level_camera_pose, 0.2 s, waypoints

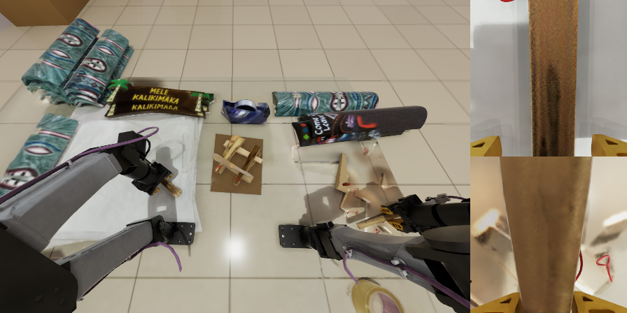R 505 495 1, 0 100 1, 31 1 -95, 23. L -286 534 121, 1 100 -2, 58 1 81, 47. Camera 563, 0 92 40, 100 0 0
R626624250500600501531501405023 L429633280501600498558501581047

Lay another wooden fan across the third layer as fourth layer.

R611612261497600500553501415017 L429636281501600500558500581036
